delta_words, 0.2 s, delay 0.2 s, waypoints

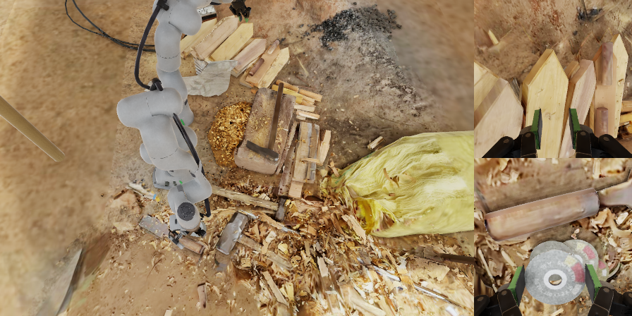R -210 1460 353, -5 100 3, -81 -6 59, 77. L 39 1241 1556, 29 95 9, 84 -21 -50, 37. Camera 1524, 0 89 45, 100 0 0

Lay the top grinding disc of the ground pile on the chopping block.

R right 3 up 3 near 1 tipright 1 close 8 L left 1 tipaway 0 close 1
